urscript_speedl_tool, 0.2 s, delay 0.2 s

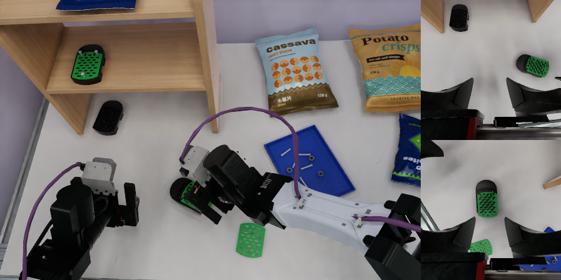R -61 784 267, -60 72 35, 51 0 86, 73. L -272 765 258, 12 58 81, 99 0 -15, 82. Camera 852, -7 88 46, 100 8 0

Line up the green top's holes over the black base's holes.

speedl(in_tool([0.003, 0.001, -0.001, -0.01, 0.01, 0.01]), a=5) # right
rq_move(44) # right
speedl(in_tool([0.000, 0.000, 0.000, 0.00, 0.00, 0.00]), a=5) # left
rq_move(17) # left
